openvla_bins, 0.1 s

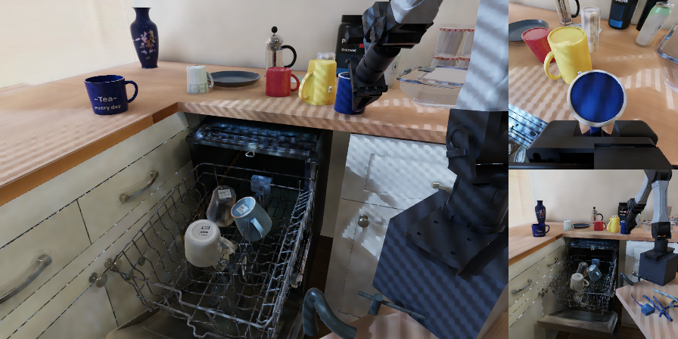R 266 -162 784, 0 22 97, 100 -5 1, 13. Camera 261, 0 -88 -47

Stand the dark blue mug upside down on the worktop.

128 128 128 128 128 128 0
